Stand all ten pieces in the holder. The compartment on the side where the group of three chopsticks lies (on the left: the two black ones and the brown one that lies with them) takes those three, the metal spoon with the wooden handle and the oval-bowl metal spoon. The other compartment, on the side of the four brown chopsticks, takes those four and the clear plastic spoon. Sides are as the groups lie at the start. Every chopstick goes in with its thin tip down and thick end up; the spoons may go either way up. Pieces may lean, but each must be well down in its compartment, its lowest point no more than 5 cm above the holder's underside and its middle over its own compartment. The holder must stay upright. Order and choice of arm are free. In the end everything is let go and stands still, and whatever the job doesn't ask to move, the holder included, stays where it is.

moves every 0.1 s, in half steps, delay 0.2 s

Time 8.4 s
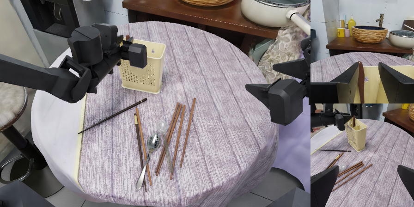C550 R547570332448551569579500561087 L478588392540509591592494461029

L506530396497530564500
L507524413498532573500
L505524424501536577500
L509526425500540574500
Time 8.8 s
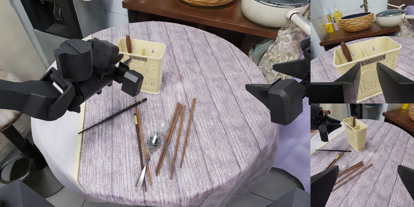C550 R547570332448551569579500561087 L478592374548522585584515448023

L508524429503544571500
L508524427503546571500
L508524429504550567500
L508524429503554565500
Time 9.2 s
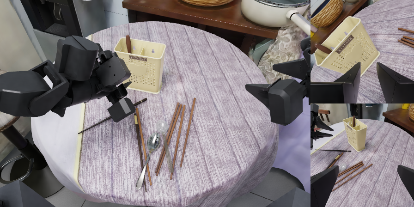C550 R547570332448551568579500561087 L480598357552552568541554427023

L507526431502558560500
L507524431503560558500
L509526431502564556500
L509526431501566553500
